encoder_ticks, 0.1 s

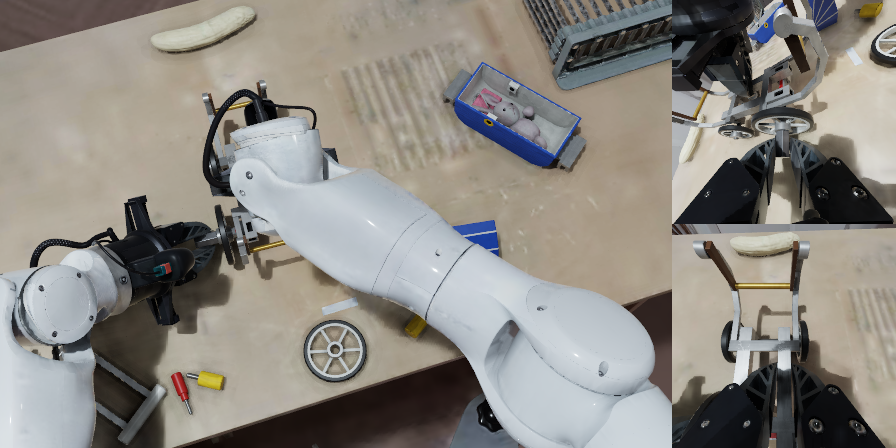R joints -30 -89 25 -44 100 40 -53, 611 -11 57, 44 0 -90, 0 -100 0, 14. L joints 60 -71 -70 -64 29 -12 -62, 555 93 44, 35 -64 -68, -89 0 -46, 15. Camera 175 26 1003, 35 -9 -93, -26 -97 0
1708,1036,2329,1552,3180,2506,1441,14,2729,1244,1249,1322,2380,1910,1346,15

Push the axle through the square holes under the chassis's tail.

1708,1036,2329,1552,3180,2507,1441,0,2729,1238,1252,1319,2384,1915,1350,0
